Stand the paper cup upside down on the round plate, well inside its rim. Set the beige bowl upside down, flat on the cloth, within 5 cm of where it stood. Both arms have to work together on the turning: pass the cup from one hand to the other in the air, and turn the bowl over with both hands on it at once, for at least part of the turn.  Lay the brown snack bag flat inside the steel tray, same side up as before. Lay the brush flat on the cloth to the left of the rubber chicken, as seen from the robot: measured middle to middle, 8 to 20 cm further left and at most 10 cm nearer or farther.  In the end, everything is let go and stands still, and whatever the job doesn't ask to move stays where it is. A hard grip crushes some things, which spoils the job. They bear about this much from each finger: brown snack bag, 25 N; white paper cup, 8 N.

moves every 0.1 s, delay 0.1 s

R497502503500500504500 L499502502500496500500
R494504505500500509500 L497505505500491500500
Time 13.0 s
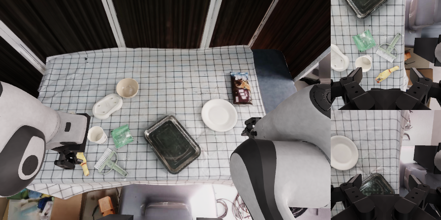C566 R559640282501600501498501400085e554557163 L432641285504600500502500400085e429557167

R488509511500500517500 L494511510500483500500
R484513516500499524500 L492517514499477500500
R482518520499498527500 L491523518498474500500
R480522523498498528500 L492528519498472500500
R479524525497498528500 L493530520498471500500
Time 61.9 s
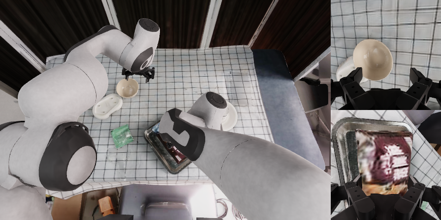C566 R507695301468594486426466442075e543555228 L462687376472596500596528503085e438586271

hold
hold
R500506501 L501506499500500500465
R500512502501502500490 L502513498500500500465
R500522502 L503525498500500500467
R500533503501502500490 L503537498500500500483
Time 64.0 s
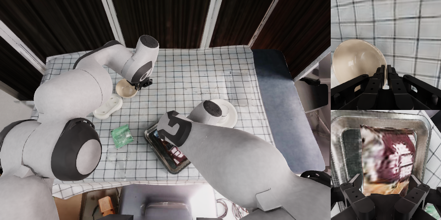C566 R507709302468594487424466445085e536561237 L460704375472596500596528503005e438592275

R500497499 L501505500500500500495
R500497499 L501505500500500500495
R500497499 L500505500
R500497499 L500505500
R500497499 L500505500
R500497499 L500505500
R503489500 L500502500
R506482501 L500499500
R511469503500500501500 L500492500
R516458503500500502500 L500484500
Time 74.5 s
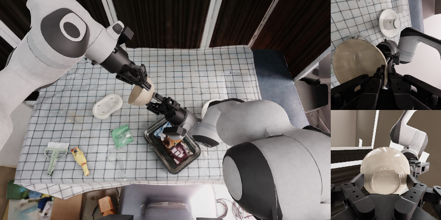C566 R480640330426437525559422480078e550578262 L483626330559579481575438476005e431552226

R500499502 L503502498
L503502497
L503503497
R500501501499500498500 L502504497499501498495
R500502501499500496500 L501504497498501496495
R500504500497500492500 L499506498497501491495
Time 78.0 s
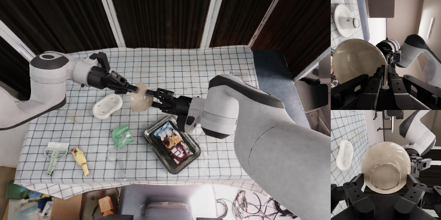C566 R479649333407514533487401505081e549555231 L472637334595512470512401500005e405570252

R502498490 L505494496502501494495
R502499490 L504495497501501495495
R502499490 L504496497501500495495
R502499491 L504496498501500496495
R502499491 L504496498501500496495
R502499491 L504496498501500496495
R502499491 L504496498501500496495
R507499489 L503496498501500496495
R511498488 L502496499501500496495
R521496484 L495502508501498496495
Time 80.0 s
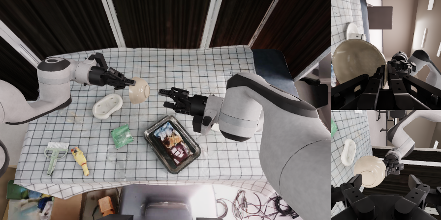C566 R492643330407518532482402503085e553552222 L466650350598507480507400501005e399584262

R525509479499499487500 L484519546501492500495
R526510479498500485500 L482522550501491501495
R523510480498500488500 L484516542501492501495
R523509480499500488500 L484518542502492501495
R524511479499499487500 L484521544502492501495
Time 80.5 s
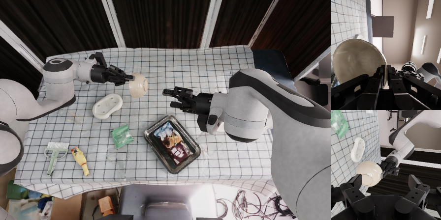C566 R497641328410529532470405503085e554550215 L463659361599506488507400502005e397594268

R525512479499499485500 L483525547502491501495
R522512480498499488500 L484518540501492500495
R523511480498500487500 L485523538501492500495
R524512479498500485500 L485527537501492500495
R525512479499500484500 L484531538501491501495
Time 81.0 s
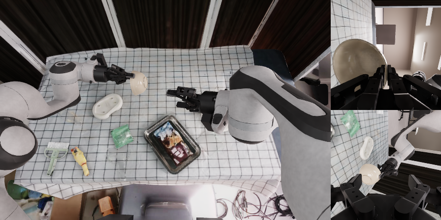C566 R502640327414540532458409503085e555549209 L461669371600507494507400503005e397604273

R528510478499499481500 L485533532502492500495
R530509477499499480500 L487531527502493500495
R527510478499500483500 L488521521502495500495e505523508
R528510478499500482500 L488514518503496501495e505517506
R529512478499500481500 L488507517504496501495
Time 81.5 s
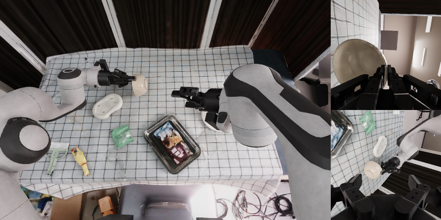C566 R508638325423556532442419502085e556549201 L460683376600507499507400506005e398615276

R526514479498500484500 L489499516505496500495
R525513480499500485500 L489500515505497500495
R525515481498499485500 L489503514505497499495
R525516482498499485500 L488506514505496499495
R524515483498500486500 L488509514504496500495
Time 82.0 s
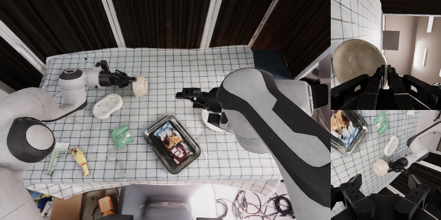C566 R513637323433567533430429502085e555549195 L460685377600507499507400505005e399617277

R522515483499500488500 L489511514504496500495
R521516483499500489500 L489514514504496501495
R520517483498500489500 L489517514504496501495
R518517484498500491500 L490517514504496501495
R516517485498500493500 L490517514504496502495
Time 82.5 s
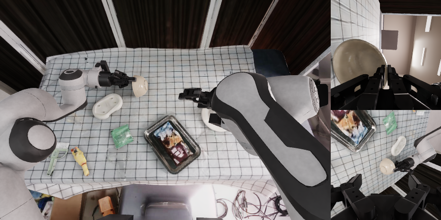C566 R516636323440573533423436502085e555549192 L459685377600506499506400505005e399618277

R515518485498499494500 L491517513504495502495
R515519485498499494500 L491517513504495503495
R515519486498499494500 L491517513504495503495
R513515487498500496500 L491517513504495503495
R508509491 L491517513504495503495
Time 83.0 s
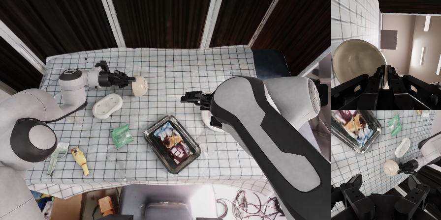C566 R518639320443576532421439503085e554549191 L459685377600505499505400505005e399619277

R504503495 L491517513504495503495
L491517513504495503495
R499498501 L491517513504495503495
R499499502 L491517513504495503495
R499500502 L491517513504495503495
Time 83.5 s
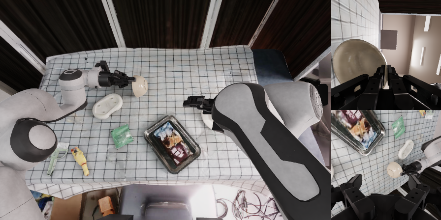C566 R520640318444577532420440503085e554549189 L459685377600505499505400505005e399619277

R499501502 L491517513504495503495
R499501502 L491517513504495503495
R499501502 L491517513504495503495
R499501502 L491517513504495503495
R499501502 L491517513504495503495
R499501502 L491517513504495503495
R499501502 L491517513504495503495
R499501502 L491517513504495503495
R499501502 L491517513504495503495
R499501502 L491517513504495503495
R499501502 L491517513504495503495
R499501502 L491517513504495503495
R499501502 L491517513504495503495
R499500502 L491517513504495503495
R499500502 L491517513504495503495
R499499502 L491517513504495503495
R499499502 L491517513504495503495
L491517513504495503495
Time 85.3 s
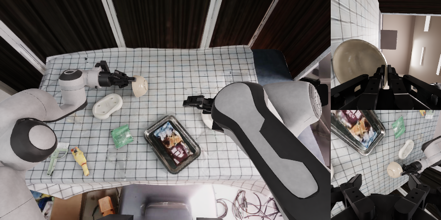C566 R520640319444577531420441503085e554549190 L459685377600505499505400505005e399619277

L491517513504495503495
L491517513504495503495
L491517513504495503495
L491517513504495503495
L490518513504495503495
L489519513504495503495
L486521513504495504495
L484523513504495505495
L481524512504495506514
L478525512504495507508
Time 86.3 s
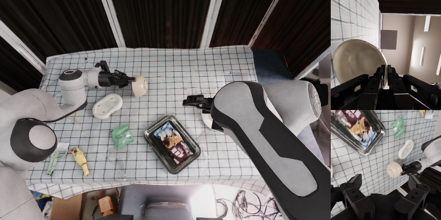C566 R519640319444577531420440503085e554549190 L459685377600505499505400505005e398619277

L473526511504496509508
L471522510504496509500
L469524509503497511506
L470524506503497512506
L474523503503498512506
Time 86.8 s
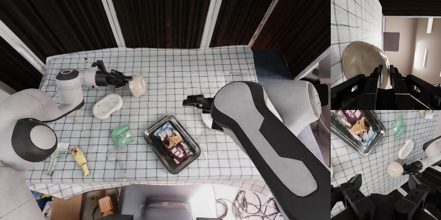C566 R519640319444577531420440503085e554549190 L454688379600508501508400504017e398620277

L477519503503499511500
L479517502503499512500
L479515501502499512500
L481514500502500511500
L482511500502500511500
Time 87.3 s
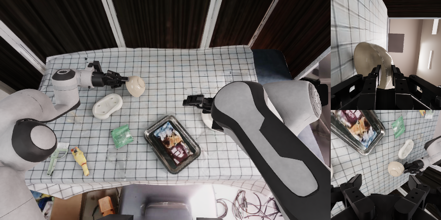C566 R520640319444577531420440503085e554549190 L449691379599514502514401504020e398620277

L483504502503499509500
L485499504503499508500
L486499504503499507500
L486499504503499507500
L486499504503498507500
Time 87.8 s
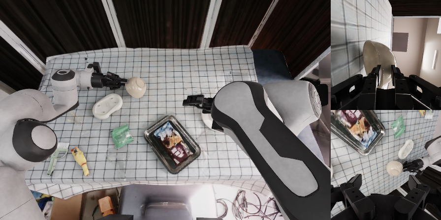C566 R520640319444577531420440503085e554549190 L448693378599517501517402504020e398619277

L486499504503498507500
L486499504503498507500
L488499503502499506500
L491499500502499504500
L496499499
L501499498
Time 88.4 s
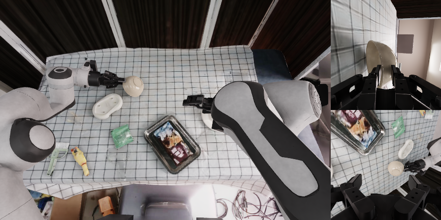C566 R520640319444577531420440503085e554549190 L444693379597524503524403503020e397617277

L503499498
L503499499
L502498500
L501497501
L500496502
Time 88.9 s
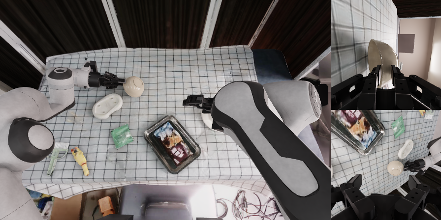C566 R520640319444577531420440503085e554549190 L444694378597524503524403502020e397616276

L500496502
L500496502
L500497502
L500498502
hold
hold
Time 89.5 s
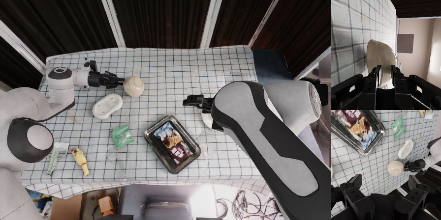C566 R520640319444577532420440503085e554549190 L444693379597524503524403502020e397616276

hold
L504499501500500503522
L508498500499500507522
L513500500499500513533
L517503499499500520520
L516508496498501523526
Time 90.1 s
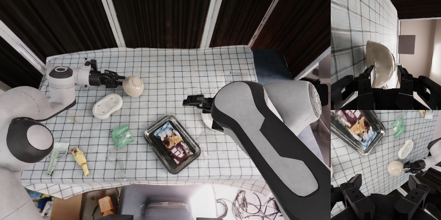C566 R520640319444577532420440503085e554549190 L446693380596527505527404501047e399614276

L512513493497502524517
L505518491497502521525
L499522492497501518513
L489521492498501514510
L481519493498500511500
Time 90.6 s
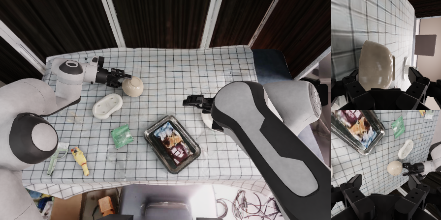C566 R520640319444577531420440503085e554549190 L451696380589546504546411501080e405606277

L472512494498501508500
L466507495498501506500
L464497496499501505500
L464487497499502504500
L467469496499503503500
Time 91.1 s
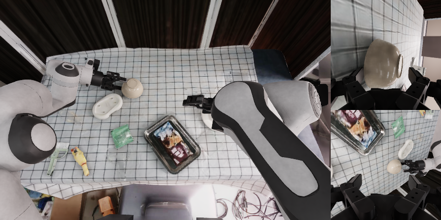C566 R520640319444577531420440503085e554549190 L442700379586551505551414503080e404605276

L471455496499503503500
L470442490499503503500
L467434485498502504500
L467441481497502504500
L469451477496502505500
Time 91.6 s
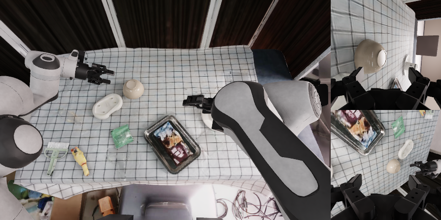C566 R520640319444577531420440503085e554549190 L431682379587550505550413501080e400598272

L480473479496502504500
L490490483496501504500
L498502488496501503500
L501506490496502503500
L501505492497502503500
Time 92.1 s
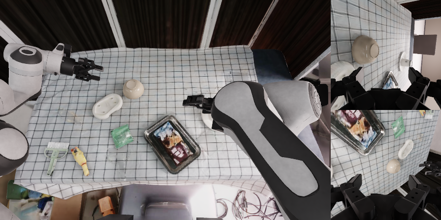C566 R520640319444577531420440503085e554549190 L425671375586550505550414501080e399591267

L500503494497501504500
L500501496498501503500
L499500497498501503500
L499499498
L499499498
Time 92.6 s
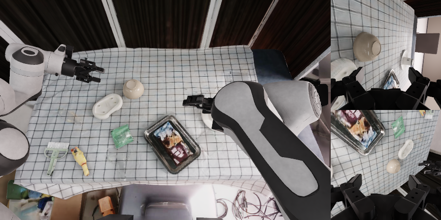C566 R520640319444577531420440503085e554549190 L425673374585553503553415502080e399591267

hold
hold
hold
hold
hold
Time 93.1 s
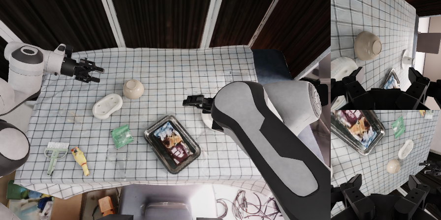C566 R520640319444577531420440503085e554549190 L425672373584554502554416503080e400590267

hold
hold
hold
hold
hold
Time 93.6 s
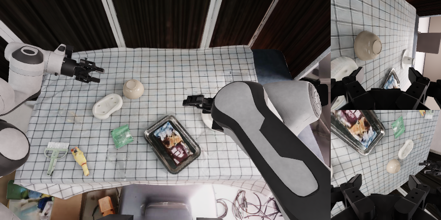C566 R520640319444577531420440503085e554549190 L425673373584554502554416503080e400590267

hold
hold
hold
hold
hold
